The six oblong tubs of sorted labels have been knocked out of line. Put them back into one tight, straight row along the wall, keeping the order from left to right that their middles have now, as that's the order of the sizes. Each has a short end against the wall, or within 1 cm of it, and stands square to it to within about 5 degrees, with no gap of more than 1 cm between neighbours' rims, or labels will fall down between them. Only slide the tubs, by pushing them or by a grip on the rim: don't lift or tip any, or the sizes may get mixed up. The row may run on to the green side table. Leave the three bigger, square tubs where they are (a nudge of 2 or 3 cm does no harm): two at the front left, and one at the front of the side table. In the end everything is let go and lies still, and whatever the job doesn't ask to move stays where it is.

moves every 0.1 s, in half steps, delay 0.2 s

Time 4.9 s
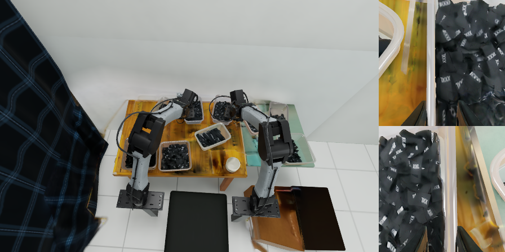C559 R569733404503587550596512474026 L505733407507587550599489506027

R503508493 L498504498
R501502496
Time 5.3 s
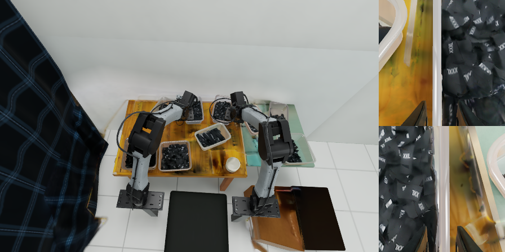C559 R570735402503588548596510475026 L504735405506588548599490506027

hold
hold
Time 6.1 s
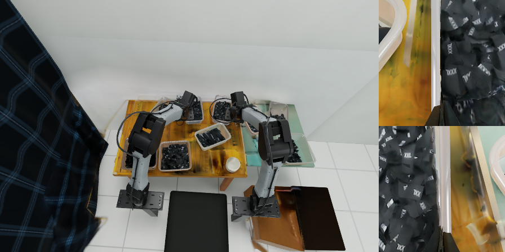C559 R570735402502588547596511475002 L504735405506587548599490506002

hold
R510500498500494500498 L492500501498506500499
R520498497500486500498 L484500503498510500499
R537498504500476500498 L474500512498516500499
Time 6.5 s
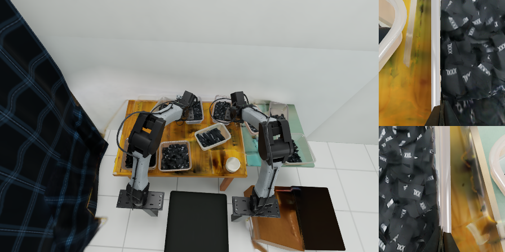C559 R570735402502588547596511475002 L504735405506587548599490506002

R552500508500468498498 L465500522498522500499
R545500515500470498498 L470500527498520500499
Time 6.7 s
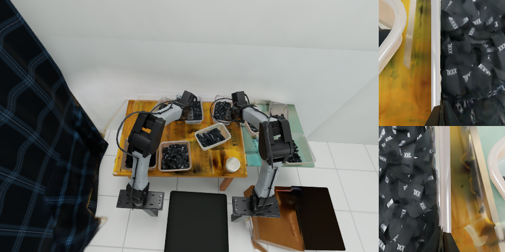C559 R571735402501588547597511478002 L503735406507587548599490504002

R530498523500476498498 L483500531498516498499
R508498527500480498498 L501500530500512498499
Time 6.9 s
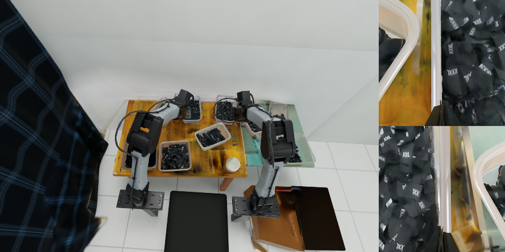C559 R576735403498588547598512483002 L500735408509588548599490501002

R499498529500486498498 L506500527498510498499
R495500521500490500498 L505500521498506500499
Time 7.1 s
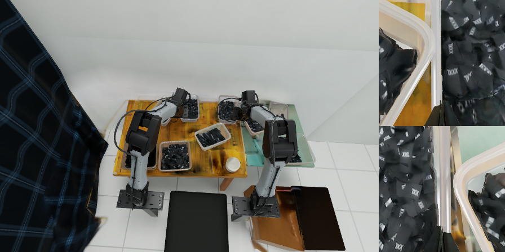C559 R579735404496588547599511487002 L498735410510587548599490498002

R497498517500494500498 L505500517
R498498512 L503500508
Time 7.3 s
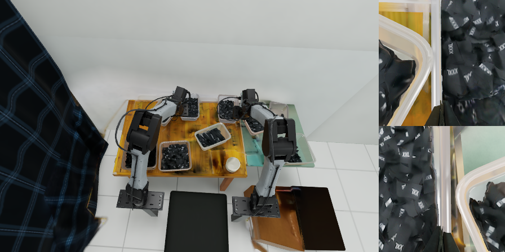C559 R579735406495588547599510490002 L498735413511587548599490496002

R498500512 L501500506
R498500511 L501500506
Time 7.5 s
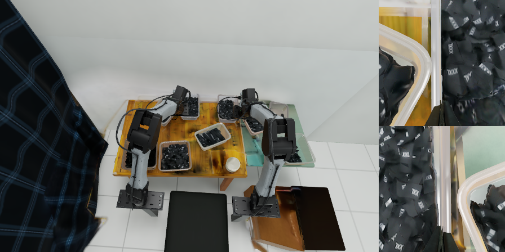C559 R579735406495588547599510491002 L499735413511587548599490496002

R498498511 L501500506
R500498510 L501500506
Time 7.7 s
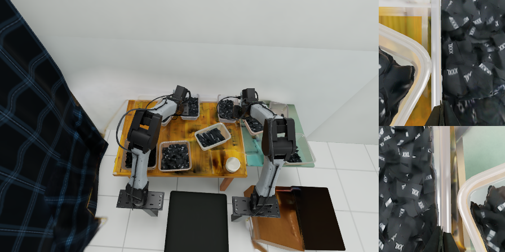C559 R579735406495588547599510491002 L499735413510587548599490496002

R500498510 L501500506
R499500508 L501500506
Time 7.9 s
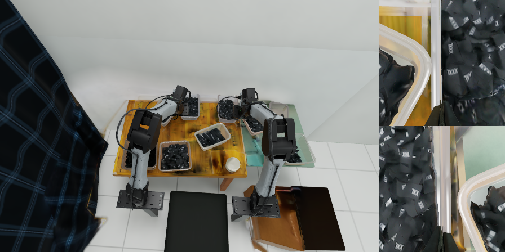C559 R579735407495588547599510491002 L499735413511588547599490496002

R497500509 L501500506
R497502509 L501500506
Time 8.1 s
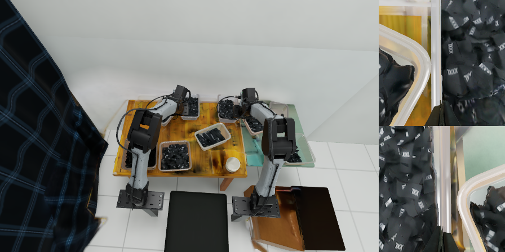C559 R579735407495589546599510492002 L499735413511588547599490496002

R497500509 L501500506
R499500504 L501500504
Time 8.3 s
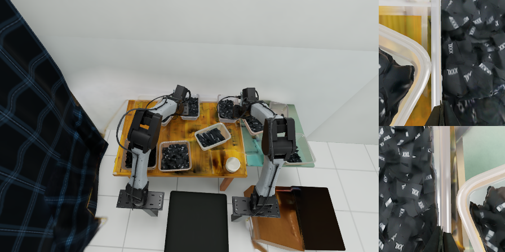C559 R579735407495589546599510492002 L499735413511588547599490496002

R500500500500500500498 L500500500500500500499
R500500500500500500516 L500500500500500500517
R500500500500500500516 L500500500500500500517
R500500500500500500512 L500498500500500500512
R500494502 L500492502
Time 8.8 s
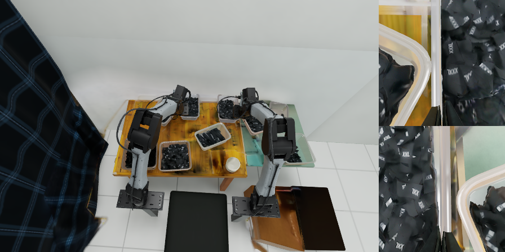C559 R579735406495589546599510492011 L499736413510588546599491496011

R500492502 L500490502
R500494502 L502490502
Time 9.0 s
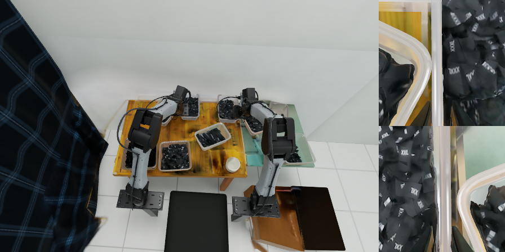C559 R579736406495589545599510492017 L499736413510588546599491496017

R500486502 L500484502
R502480502 L500478502
R504462501 L498458502
R506446499 L496440501
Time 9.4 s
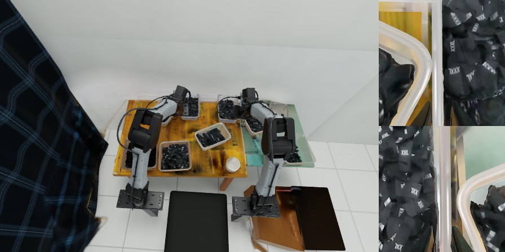C559 R579736406495589545599510492017 L498736413510588546599491496017

R517426493502496500509 L498418488502514500508
R528410487502492500509 L504402475500528500508
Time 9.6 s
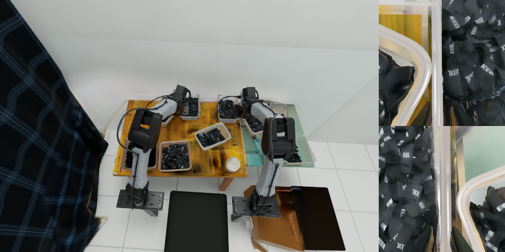C559 R579734407495589545599510492017 L499735414510588546599491496017

R554408473504484501505 L524394446500550498505
R575406462506478501500 L545390426501568496500
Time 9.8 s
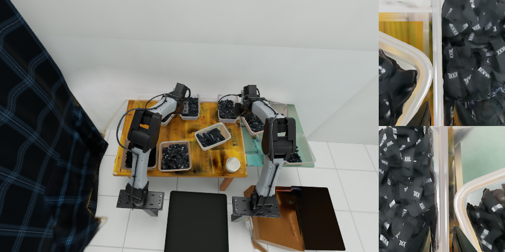C559 R580732407494590544599510492023 L498733414510588545599492494023

R589422449506472501500 L563406403501582496500
R590438445506466501500 L575428385499590496500
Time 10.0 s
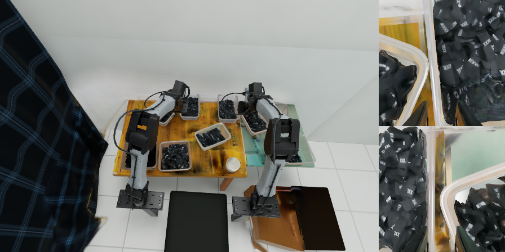C559 R585727406493590544599511495025 L499726412515588544598492483025

R584454444504462501500 L580456371495594497500
R578464443504460501500 L585474363492594499500
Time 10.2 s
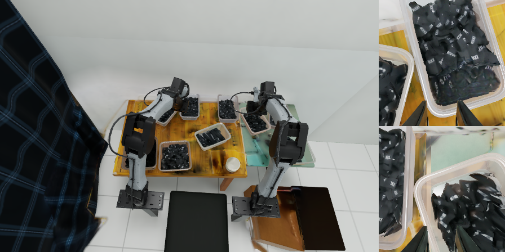C559 R595722403491589544599511499025 L502718408523587543594492466026

R568470446506460501500 L578480368491588497500
R559470454508462501500 L569480375493584497500
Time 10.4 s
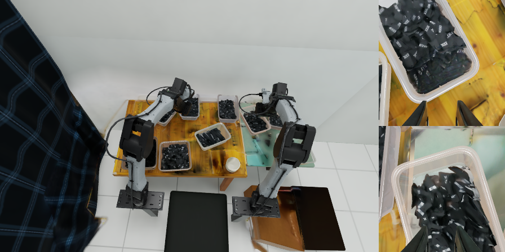C559 R604721399487589543599512505025 L507716400532587537584492446026

R545476462508466501500 L557484387493572497500
R535482468506468501500 L548486399495564495500
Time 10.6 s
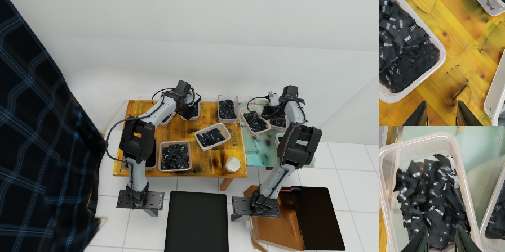C559 R612721395484589542599512511025 L513716393538588528571492430026

R517492477504474501500 L535490415495548495500
R505500483503480504500 L523492429493536495500
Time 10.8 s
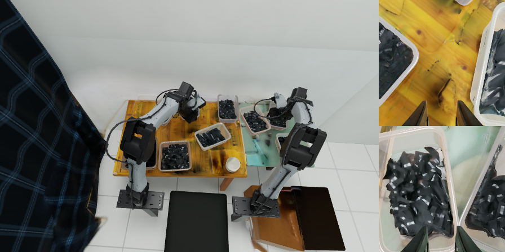C559 R617720392482589543598511518025 L517716387541588521559492419026

R492508487501486504500 L515486445495524495500
R487508492499490506500 L511482454495516495500
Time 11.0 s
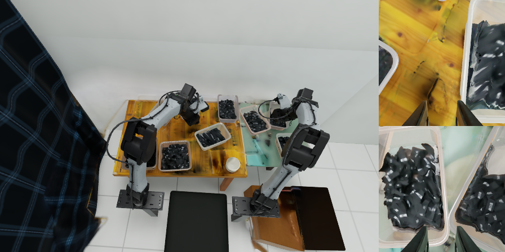C559 R620719391481588543597510523025 L520717384543589517550492414026

R487508492497494507500 L509482458495512495500
R489508492497496507500 L507484458493510495500
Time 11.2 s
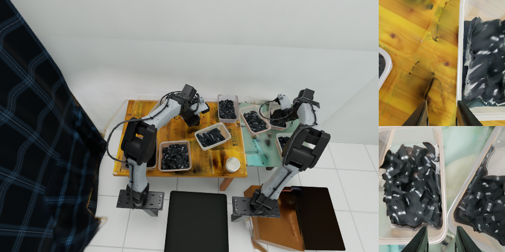C559 R621719390480588544596509526025 L520717383544589515546492412026

R489508492497498507500 L507484458493508495500
R489508492497498505500 L508484460493508495500
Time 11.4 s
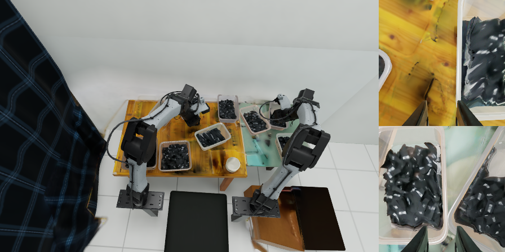C559 R620719390479588544596509527025 L520717383544588515545492411026

R491508491497498505500 L507484466493506495500
R493508493 L505488479495504497500
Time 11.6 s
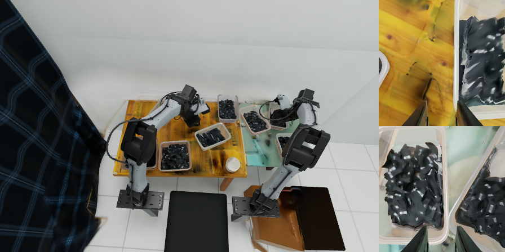C559 R620719390478587544596510528025 L520716381545588514544492410026

R495508493 L500496490
R497508494 L499502496
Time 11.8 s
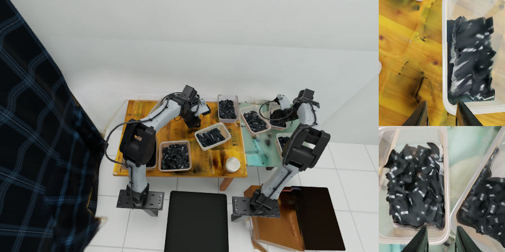C559 R620719390478587543595511528025 L521715379546588512542490410026

R497506496
R497506496
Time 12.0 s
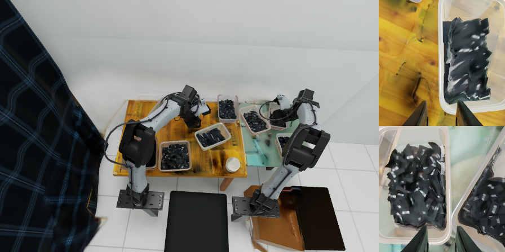C559 R620719390477587543595511528025 L521714378547588511541489410026

R499506496
R500504498
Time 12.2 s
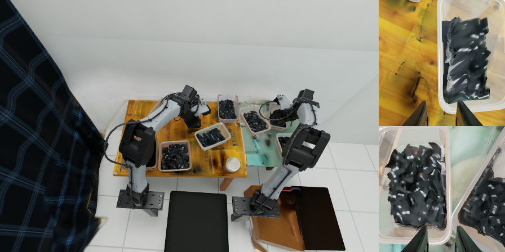C559 R619719390477587543595511529025 L521714378547588510541489410026

hold
hold
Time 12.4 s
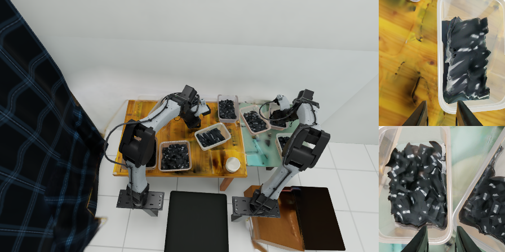C559 R619719390477587543595512529025 L521714378547588510541489410026

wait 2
R495504519 L509512505
R490510540 L515520508
R483522568 L524536510
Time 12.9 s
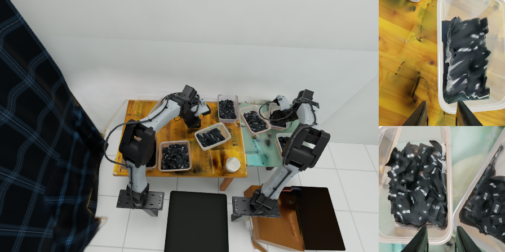C559 R619720390476587542595512528025 L521714378547588510541489410026

R480520590504500497500 L529552516
R476524591506500497500 L530566522
